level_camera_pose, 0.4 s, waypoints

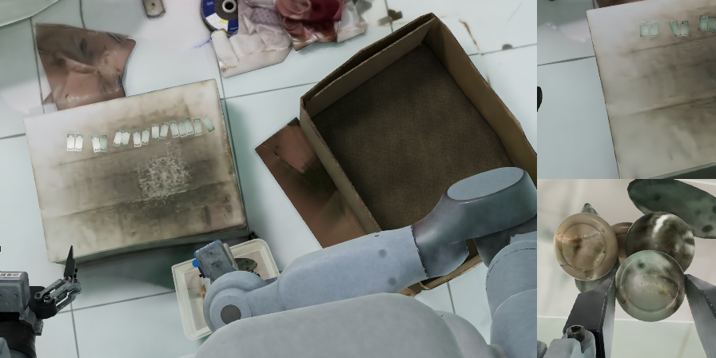R -56 1397 57, -5 99 11, 88 -1 47, 37. L -331 1179 110, 0 56 83, 100 0 0, 101. Camera 1440, 0 98 17, 100 0 0
R486849264495599511588499547037 L417795277500556583600500500101

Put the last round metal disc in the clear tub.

R486849264495599511588500547049
